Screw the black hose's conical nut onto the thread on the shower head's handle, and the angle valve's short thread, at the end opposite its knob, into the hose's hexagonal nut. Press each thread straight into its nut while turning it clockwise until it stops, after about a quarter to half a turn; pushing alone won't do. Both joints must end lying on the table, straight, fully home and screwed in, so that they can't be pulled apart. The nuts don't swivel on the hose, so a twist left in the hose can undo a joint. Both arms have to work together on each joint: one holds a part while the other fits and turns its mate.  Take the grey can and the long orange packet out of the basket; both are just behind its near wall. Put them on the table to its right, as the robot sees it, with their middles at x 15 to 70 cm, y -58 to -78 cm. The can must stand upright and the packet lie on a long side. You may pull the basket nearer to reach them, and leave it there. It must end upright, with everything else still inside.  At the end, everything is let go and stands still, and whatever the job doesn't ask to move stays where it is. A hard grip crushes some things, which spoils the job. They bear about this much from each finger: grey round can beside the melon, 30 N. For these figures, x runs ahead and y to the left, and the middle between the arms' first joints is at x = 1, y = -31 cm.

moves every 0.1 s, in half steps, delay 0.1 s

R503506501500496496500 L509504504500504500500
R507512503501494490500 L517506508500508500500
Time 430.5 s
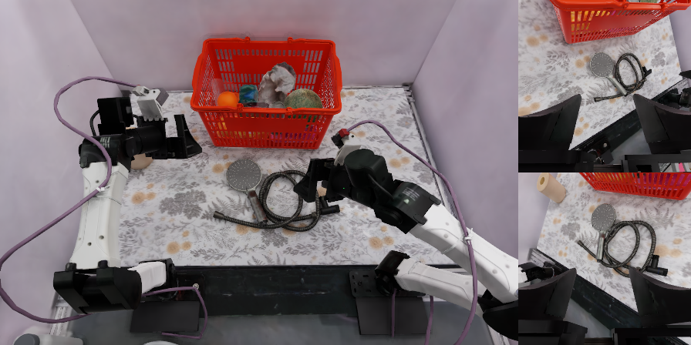C559 R527679347445554564583543535089 L449666369551560562586460468089

R515530505502484480500 L540516518502518499495
R521542508504476469500 L559524526502528499495
R526554507504466462495 L576528535505534497493
R528564503503460456495 L583526537508538495500
R532566501501454457494 L589526536510542494494
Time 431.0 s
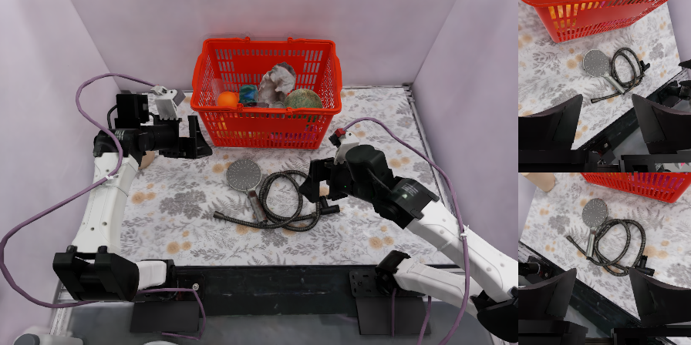C559 R531684349448560561585532542086 L457672371557562553582459460083

R532566499501450457500 L591522532512542493500
R523548492501460468500 L570510524512532493500
R521546489501458471500 L571510519514532491495
R523548488499454472500 L575510517514534491500
R521544492498462478500 L567510512511530491500
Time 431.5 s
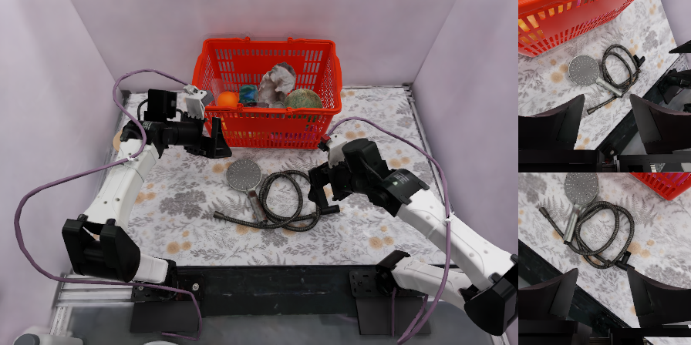C559 R536694351450572549578513561082 L471678375568561541571458444074

R526548493495460477494 L575520507508534490500
R526548488496454479494 L577518506510534489500
R520542487497458483495 L567512505511530491500
R522544486497454483500 L577520498510534489493
R523544483496450486500 L578522496510534489493
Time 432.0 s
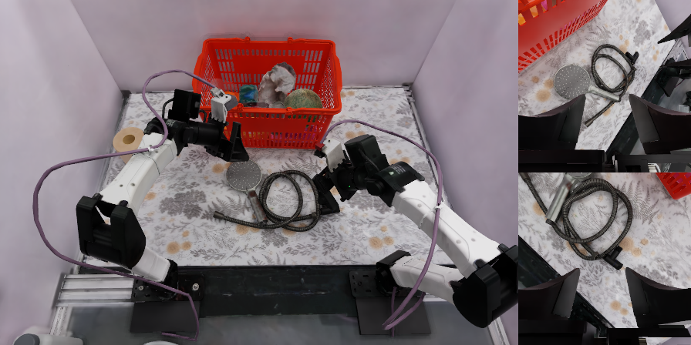C559 R542700352452578540568505573076 L483684376575560529561457434073

R515538483495456489500 L569516497510530489495
R519542481495452492493 L576522490508532490500
R518542479494448494493 L579524486507532489500
R513536480495454496495 L568518488507528489500
R514538477496452500500 L574526482507532489493
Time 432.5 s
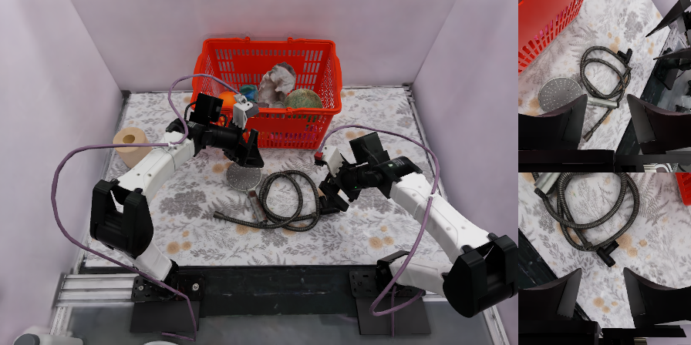C559 R547706353450582528549501587069 L495690374580558518549456424068

R513536475496448505500 L574526479507532489493
R508530476497452507500 L566520482507530489495
R508530476496452509492 L570526472504532488500
R506528475500448514492 L571526469506532487500
R502524473498454515495 L562520475506528487500
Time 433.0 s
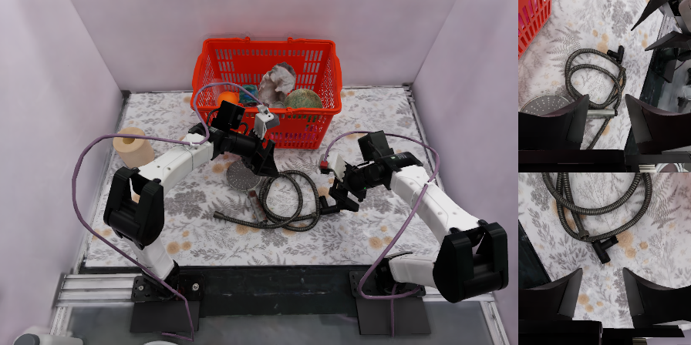C559 R552712353445582515526499597062 L507698370583556504534455418061

R502524473501454521500 L568524466506530487493
R499520472503452524500 L571528462504532488493
R492514472502458525500 L560522467504528488495
R491512475505458530492 L561530461503530486500
R491508478510460534492 L561532461503530486500
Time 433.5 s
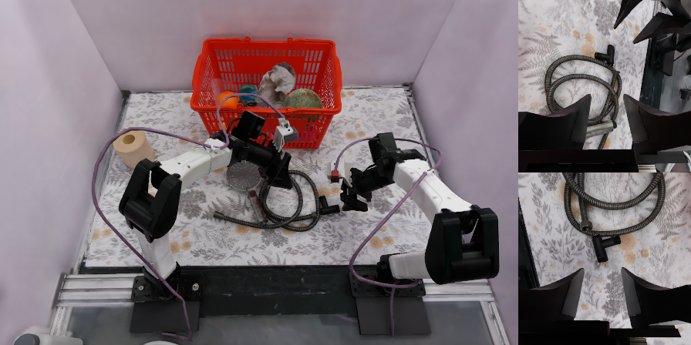C559 R555716354437577506505496600060 L518705363583555491521454414055

R488504477508466531494 L551522468503524486500
R487510475509470532500 L549532465502524489495
R482512476508472531500 L542530469504522488495
R482514476506476532500 L539530473504520488500
R483508477503482527500 L531522478502518489500
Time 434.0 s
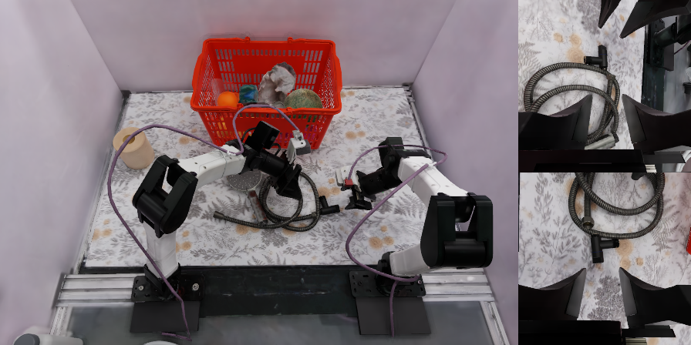C559 R557719355428569502491487599054 L525712358583553483511454412051

R482506478502486525495 L525518479502516489500
R481506477499490522495 L523512483502514489500
R481510477497492521500 L522512482502514489500
R482510478497492518500 L522514479501514490500
R483508485500494519500 L520512480501512490500
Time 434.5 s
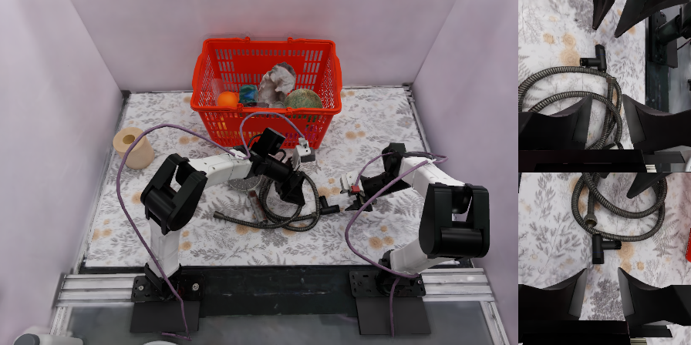C559 R557722354423564500485482597050 L528718356583552479506455411051

R484506486500494519500 L519510481501512490500
R485506488499496517500 L520508483501512490500
R485506488499496517500 L520510483499512491500
R484502486498498515500 L515506483499512491500
R484498486496498517500 L512500485499510491500
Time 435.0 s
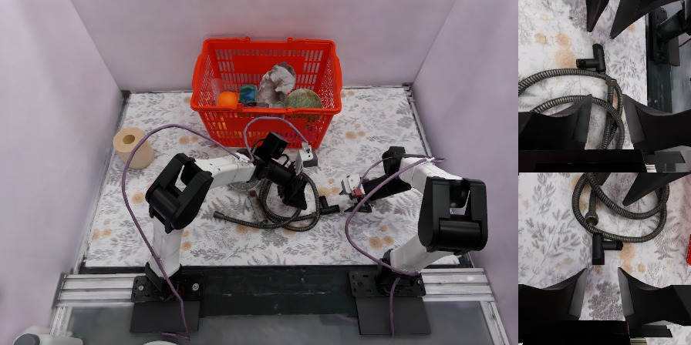C559 R557725354421562499483479596050 L530721354582552477504454411051

R484494486495500515500 L511494488501510490500
R484494486494500513500 L510494489501508490500
R483492485494500513500 L510494489500508493500
R483492485494500513500 L509494487500508493500
R486494485493500511500 L508494490498508494500
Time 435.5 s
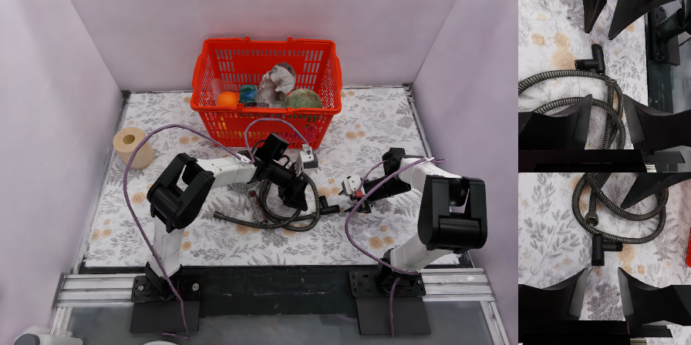C559 R556725354420560500483478596050 L530721354583550476502455411051

R491496486493500507500 L507496493500506496500
R494498487493500504500 L503498498
R498498489
R500500493 L502496503
L502496503
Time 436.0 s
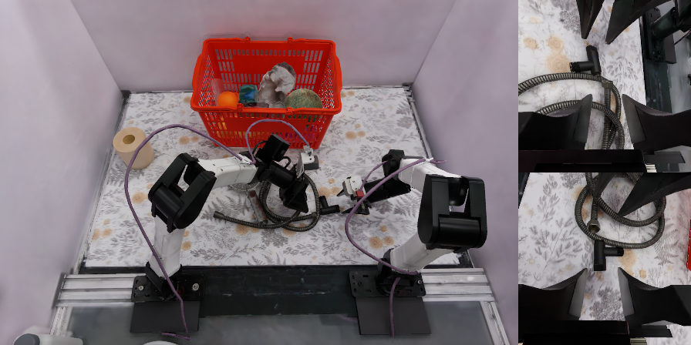C559 R555724353417556498484479596050 L531721352583548473498454411051

L502496503
L502496503
L502496503
L502496503
L502496503
L502496503
L502496503
hold
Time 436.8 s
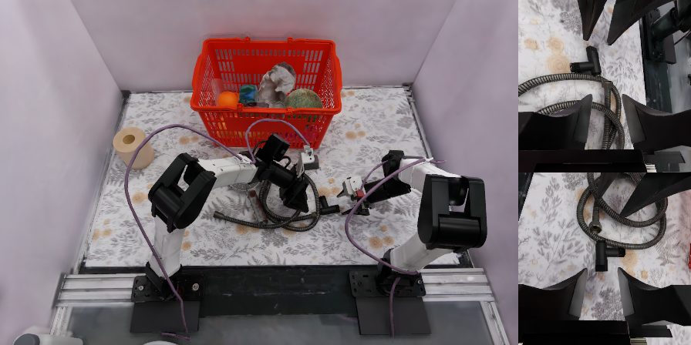C559 R555724352417556498484480597050 L531720353583548473498454411051

hold
hold
hold
R494512502502498499492 L507514493496502500490
R486524500502496499492 L515526486492506498490
R482534502502496499491 L520536480491508496488
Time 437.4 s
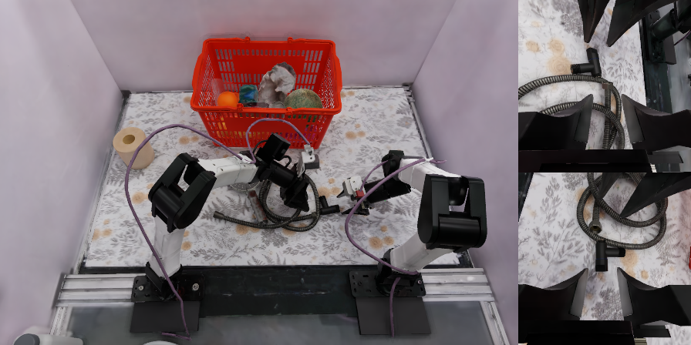C559 R555724352417556498484480597042 L532721352583548472497454411041

R479538501502496499495 L522536479490508495494
R480534506 L522524482493506493500
R485524507 L517510489496504493500
R486518509 L512506490496502493500
R488514507 L510508489497502495500
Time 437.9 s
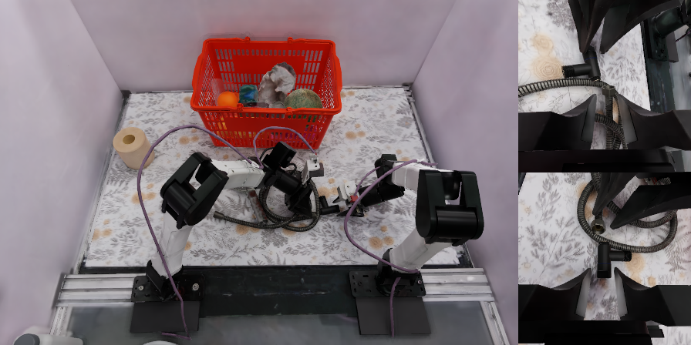C559 R552730352417556496482480596038 L535727349582547468494451413036

R487516506 L509512487
R489516505 L506518484
R490514504 L503516486
R490510504 L500518486
R489508502 L498520485
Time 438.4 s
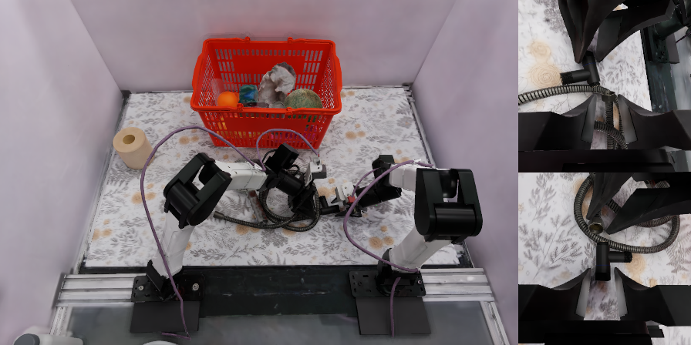C559 R551732352418556496482480596038 L537728349583546467492452413036

R491506501 L496518486
R493506500 L493520485494500502500
R493504500 L490518488494498502500
R493504500 L488518489492498503500
R494502499 L487518487492498503500
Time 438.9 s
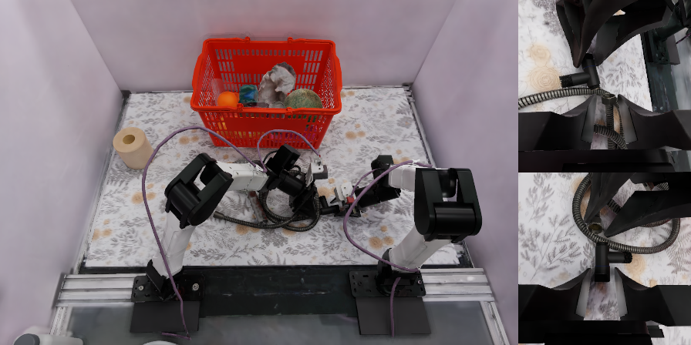C559 R551733353417556497482480596038 L538728348583545468491452412036

R497502499500500500494 L488516489495500503495
R499502498500500500494 L491514489495500503495
L492510491
L493508493
L493508493495500503500
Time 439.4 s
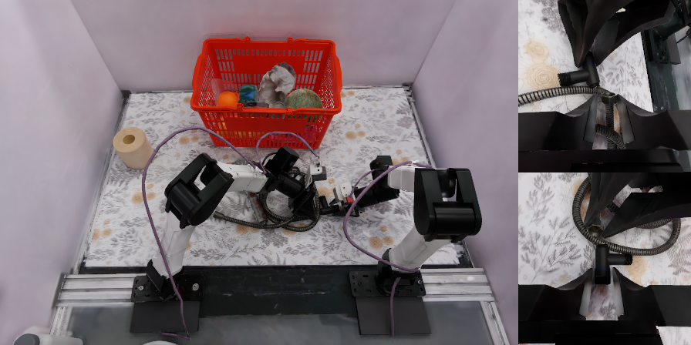C559 R550733352417556497483480596032 L538729348584544468492452413032

L493508493495500503500
R501500502501498497469 L493508493495500503468
R501500502501498497469 L493506493495500503468
R501500502499498498476 L494506499498500504477
R501500502499500498476 L494506499498500504477
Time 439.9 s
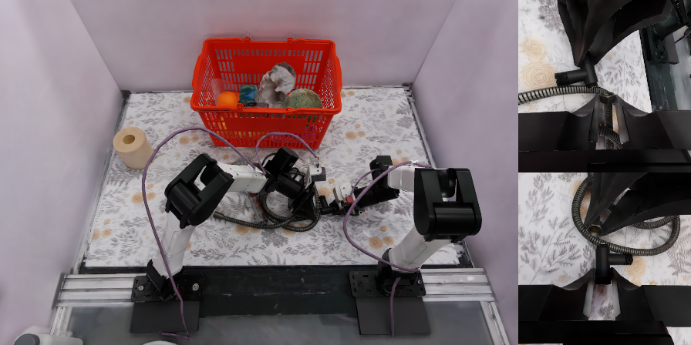C559 R550733353417556496482480596026 L537729347584544467491451413023

R501500502499500498476 L494506499498500504477
L496506498
L496506498
L496506498
L497504499
L497504499
L497504499
L497504499
L499504498
R504494500504500500490 L500500500
R507486500506500498490 L502496503500500500490
R512470497516498495490 L507486507503500498490
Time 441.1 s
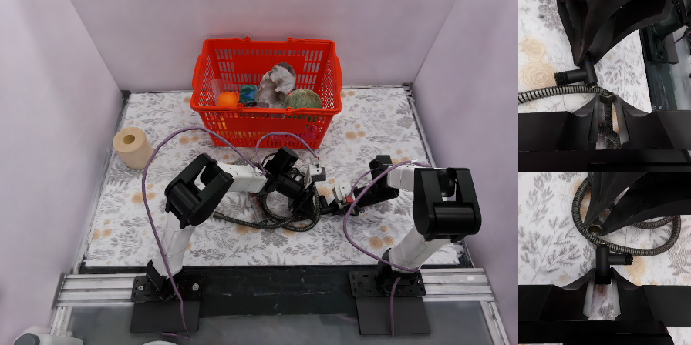C559 R550733353417556496482480596026 L537730347583544467492450414023

R517452494523496492490 L512476511506500494490
R516442492534492490490 L517468515505500492490
R511440488540490491490 L519460519505502490490
R504452483543488489490 L519452519503504486490
R496464479544486487490 L522444519501506483490
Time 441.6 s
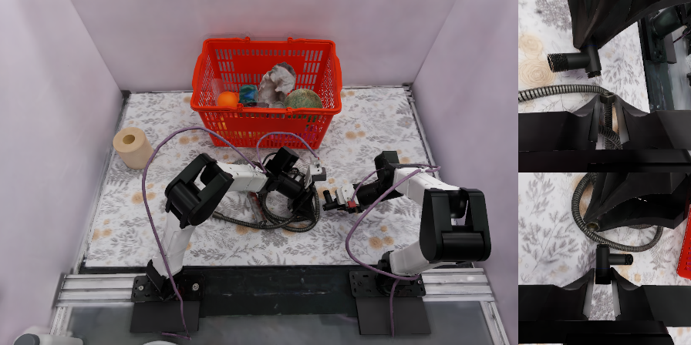C559 R553725353422563504477466591026 L537730347582545466493448415023

R491470478545486486490 L520438520496510479490
R489470486551486487490 L520432520494512475490
R491468494555488489490 L516428521488512474490
R489466502557490490490 L513428518487514473490
R490464506560492493490 L510428515485514472490
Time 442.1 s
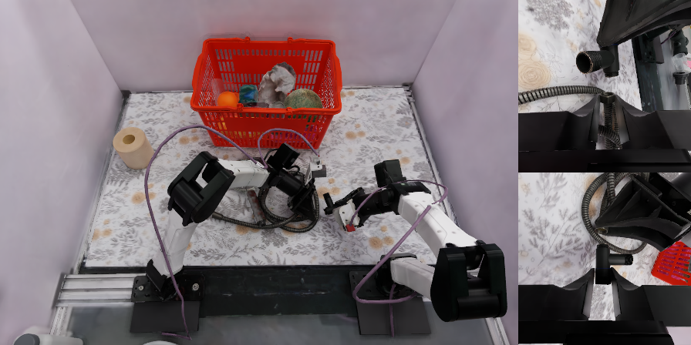C559 R551719347429569516463445575026 L536727346581540457488439422023

R489464509561494495490 L509428514483516473490
R490464511558498499490 L507430512484516475490
R491464515552498500490 L507432512487514475490
R492466517546500502490 L506436510489514476490
R494470520535502504490 L508442509495510477490
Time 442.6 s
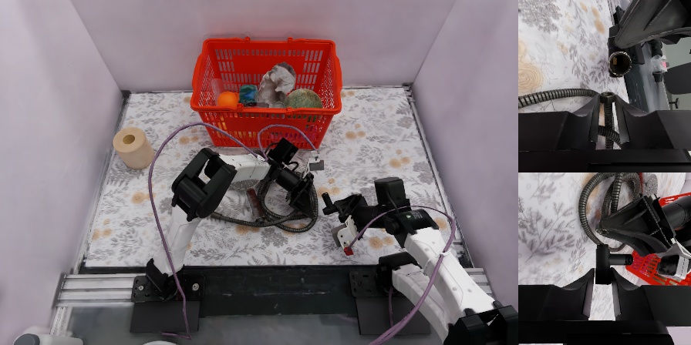C559 R550714345431565532457428554026 L535724346580530448482429432023

R493474519534502505490 L509444511495510477490
R493470519535502506490 L508444509495510477490
R490464518540500508490 L507442512492510477490
R490462518540500508490 L506444513494510475490
R491468520533500507490 L509446514498508478490
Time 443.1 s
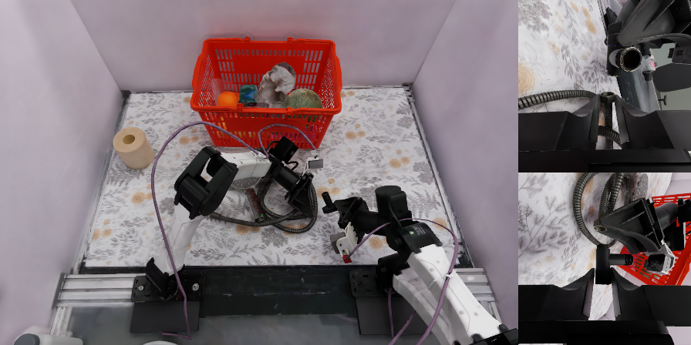C559 R549712345432560541456421543026 L535722345578524443479424439023

R492472521523502507490 L510450512502506477490
R495474522519502507490 L510454512504504481490
R494474520517502508490 L511454514506504480490
R494474520517500508490 L511456514506504480490
R493474519517500508490 L511458514507504481490
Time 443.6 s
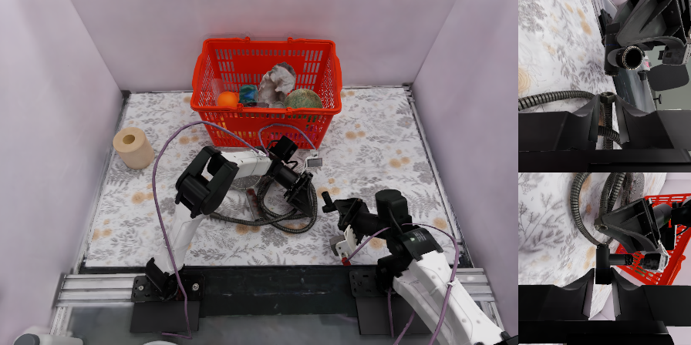C559 R549712345432558545457419539026 L534720345578519440475422442023

R493474519516500506490 L510466512508502486490
R494476516513500506490 L509476511508500490490
R494480513510500505490 L505486508507500493490
R497488507507500503490 L504490510508498495490
R498494504 L503492508507498496490
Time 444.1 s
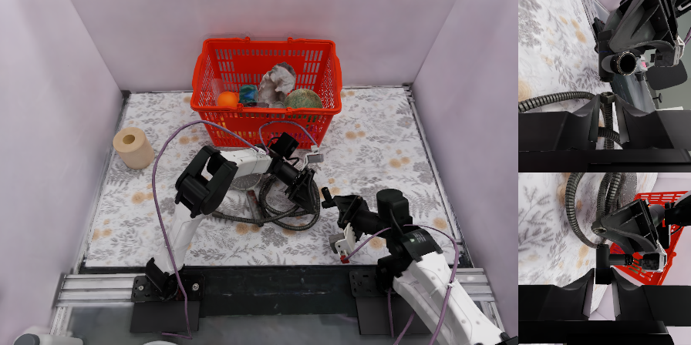C559 R548709347431553548459415534026 L535716346578515439470424442023

L502492506506498498490
L499494503
R501504497 L500494500
R501504497 L500496500
R501504497
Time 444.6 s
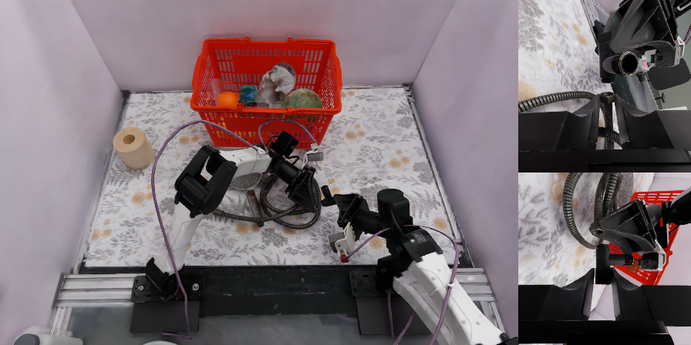C559 R548708348430552549459415532026 L536715347579515440468426440023

R501504497
R501504497 L499506498
R501504497 L499508498
R501504497 L499508498
R501504497 L499506498
R501504497 L499506498
R501504497 L499506498
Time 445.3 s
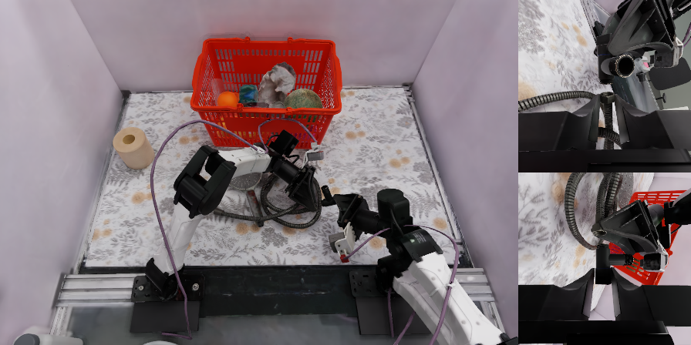C559 R548708348430552549459415532026 L536715347579516440469427439023

R501504497 L499504498
L498504497
L498504497
L498502497
L498502497
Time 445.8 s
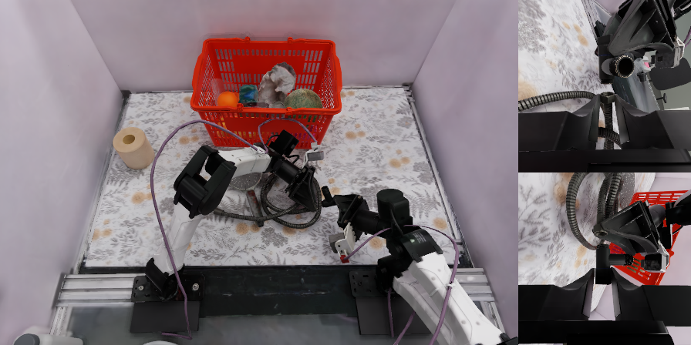C559 R548708347430553549459415533026 L536715347579516441469427439023

L498502497
R496502498504498502490
R493506497508496505490
R490508495509494506490
R486502497513494509490
R485490502515494509490
R482484505515496509490
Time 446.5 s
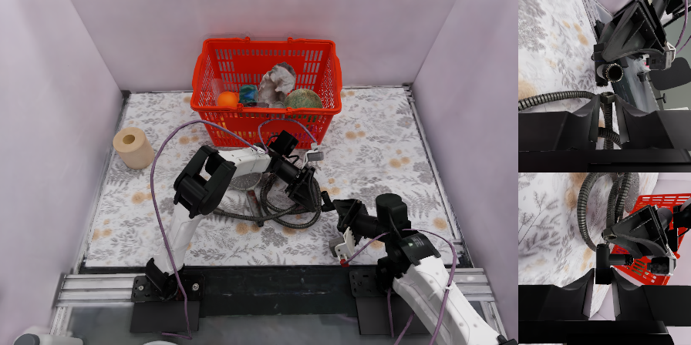C559 R548713346430553548459415533026 L536715347579517441470426439023

R477484505513496506490
R480482506511496507490
R490482511510500505490
R495484510508502505490
R496486509507502503490
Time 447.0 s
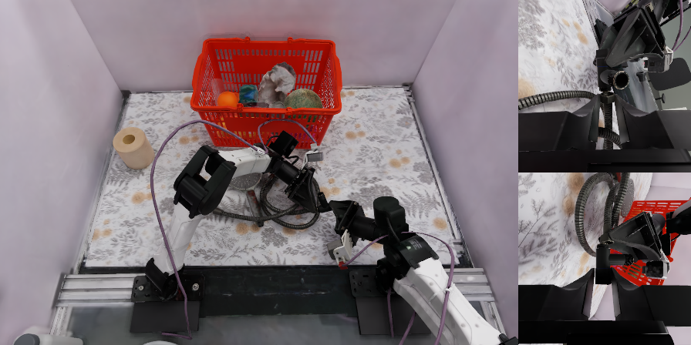C559 R546713345427550547460413529026 L535716347579517441470426440023

R496486509507502503490
R496486509507502503490
R498488508507502503490
R499492506
R500496504
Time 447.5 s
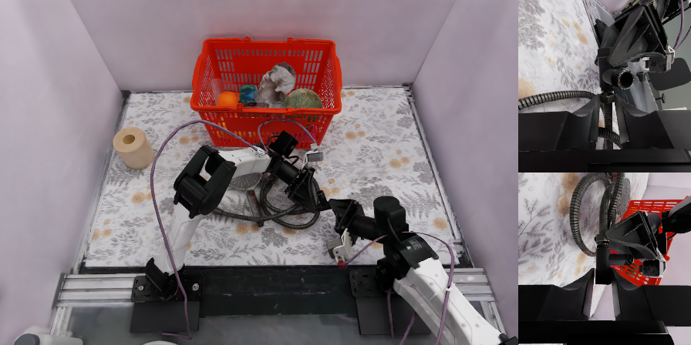C559 R545711346426547548462412527026 L535716347579517441470426440023

hold
hold
hold
hold
hold
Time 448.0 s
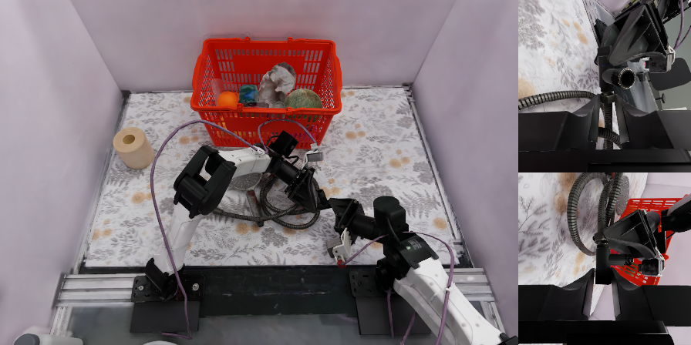C559 R545711346427547549462412527026 L535716347579517441470426440023

hold
R498504497
R494506494
R490510495499500503490
R486508497
R485508498
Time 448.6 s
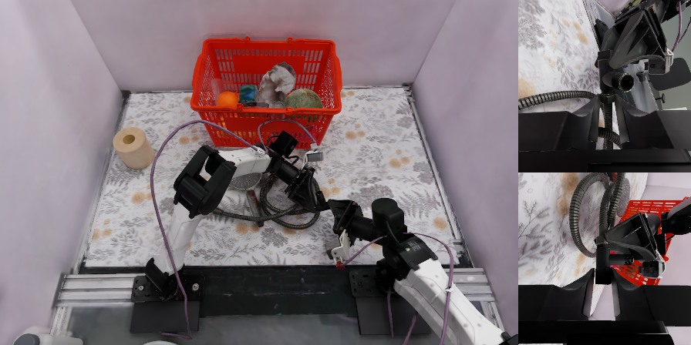C559 R544712346426547549462412526026 L535716347579517441470426440023

R482508497
R485510498
R482510497
R485510495
R486510492 L503498498
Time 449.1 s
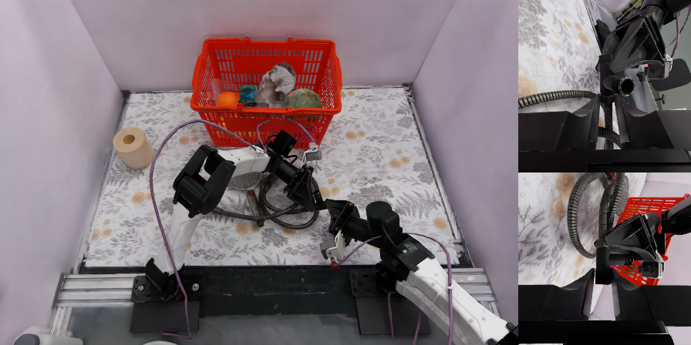C559 R542712347428545553463411526026 L535716348579517441471425440023

R486510490491496501490 L507498496
R488510489486498500490 L507498496505500497490
R489508490471504499490 L506498494509498499490
R488506489460506500490 L506496494515496498490
R489500490450512499490 L507490496519494500490
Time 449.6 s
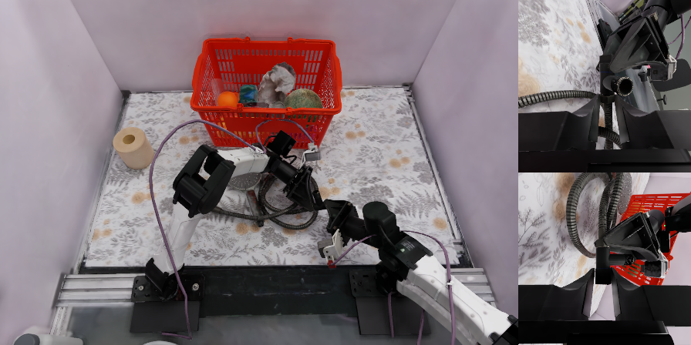C559 R542714347430549552463413532026 L534717348580518442472426439023

R492498491445516499490 L508488495522492501490
R494498490443518500490 L510488496522492501490
R494500487441520500490 L510492494522492501490
R496502486441520500490 L512492493522492501490
R498502485440520498490 L514494491523492502490
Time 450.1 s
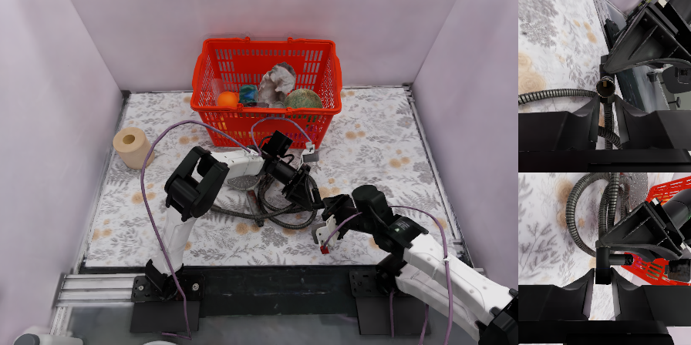C559 R541713347436564543468427560026 L533716349582524449476433430023

R500500486440520498490 L515494493523492502490
R501500487438520499490 L515492493524492501490
R500498486437518497490 L513492494524492501490
R498498485437516497490 L512492493524492501490
R499496484437516497490 L512490493523492499490
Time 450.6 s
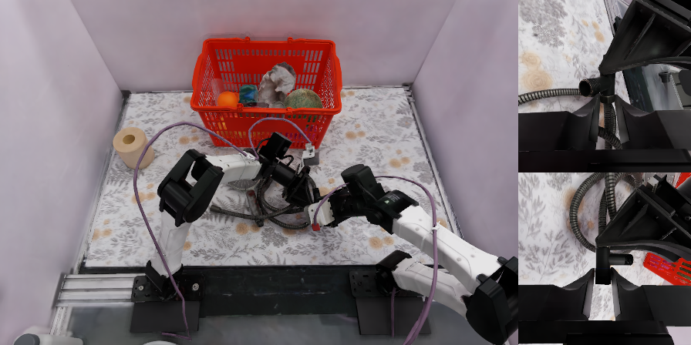C559 R541713348443578528475452584026 L534716349584532456481441421023

R502494485438518496490 L512490493523492499490
R503496482443518496490 L514488491525494498490
R504494481448518497490 L515486493522494498490
R508492483461514499490 L515488493519496497490
R513492483472510501490 L515488493514496496490
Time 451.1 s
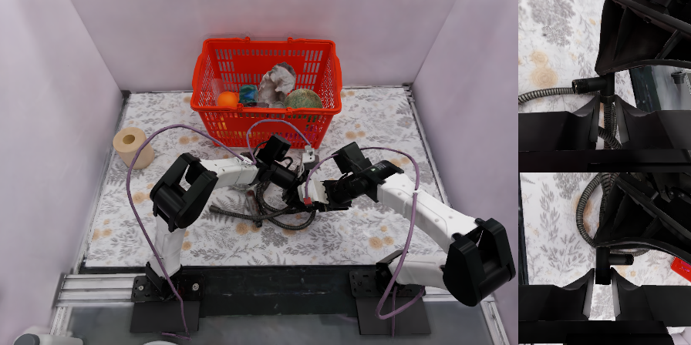C559 R541713348449586507483483597026 L533717348585538465487450414023

R516488485481504500490 L513488494511498495490
R520488487486504500490 L511490495510498496490
R524484489488504500490 L511492498510500496490
R527486490488504500490 L509494499510500496490
R530486491489504498490 L506498498508500497490
